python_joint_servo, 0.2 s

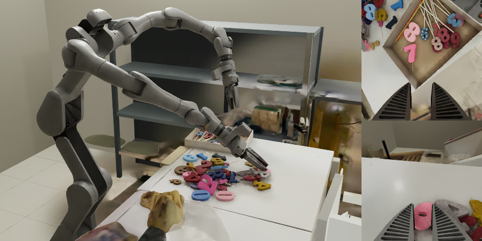R joints 23 -10 -113 -52 114 1 -34, 808 -29 30, 80 6 -59, 8 -100 0, 37. L joints -76 62 151 -75 -3 -42 -36, 582 357 163, 29 -30 -91, -64 65 -42, 44. Camera 1018 -1670 832, -32 88 -34, 94 34 0
right.servo_j([0.403, -0.171, -1.966, -0.902, 1.995, 0.016, -0.591])
right.gripper.move(0.037)
left.servo_j([-1.331, 1.090, 2.632, -1.307, -0.060, -0.736, -0.625])
left.gripper.move(0.044)

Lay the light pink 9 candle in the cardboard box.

right.servo_j([0.407, -0.181, -1.966, -0.909, 1.994, 0.016, -0.588])
right.gripper.move(0.058)
left.gripper.move(0.045)
